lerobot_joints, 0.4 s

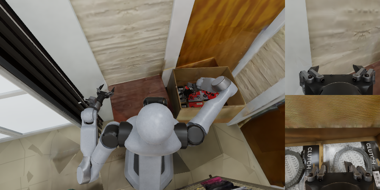R joints -144 -52 50 69 64 22 -42, 474 -282 -157, 0 49 -87, 100 1 1, 42. L joints 100 -62 -72 -135 -42 35 21, 415 324 155, 92 -27 -29, -27 -96 3, 90. Camera -176 34 1165, 45 2 -89, 2 -100 -2
{"right_j1.pos": -144.3, "right_j2.pos": -51.5, "right_j3.pos": 50.4, "right_j4.pos": 68.8, "right_j5.pos": 64.3, "right_j6.pos": 22.4, "right_j7.pos": -42.0, "right_grip.pos": 47, "left_j1.pos": 100.0, "left_j2.pos": -61.6, "left_j3.pos": -72.2, "left_j4.pos": -135.2, "left_j5.pos": -41.6, "left_j6.pos": 35.1, "left_j7.pos": 21.2, "left_grip.pos": 100}

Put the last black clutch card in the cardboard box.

{"right_j1.pos": -129.0, "right_j2.pos": -46.9, "right_j3.pos": 46.7, "right_j4.pos": 78.0, "right_j5.pos": 63.1, "right_j6.pos": 17.6, "right_j7.pos": -47.9, "right_grip.pos": 48, "left_j1.pos": 100.0, "left_j2.pos": -61.6, "left_j3.pos": -72.2, "left_j4.pos": -135.2, "left_j5.pos": -41.6, "left_j6.pos": 35.1, "left_j7.pos": 21.2, "left_grip.pos": 100}
